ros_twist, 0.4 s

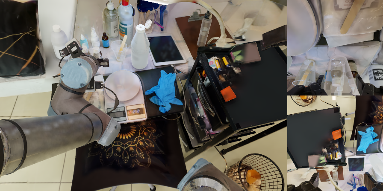R 374 -366 423, 50 -2 -87, 2 100 -2, 87. L 610 133 109, 72 0 -69, 0 100 0, 65. Camera 73 -1 752, 49 -8 -87, -9 -100 4

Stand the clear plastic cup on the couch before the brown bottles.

right_twist: {linear: {x: 0.000, y: 0.000, z: 0.000}, angular: {x: 0.00, y: 0.00, z: 0.00}}
right_gripper: {position: 0.087}
left_twist: {linear: {x: 0.001, y: 0.004, z: 0.000}, angular: {x: 0.00, y: 0.00, z: -0.01}}
left_gripper: {position: 0.065}
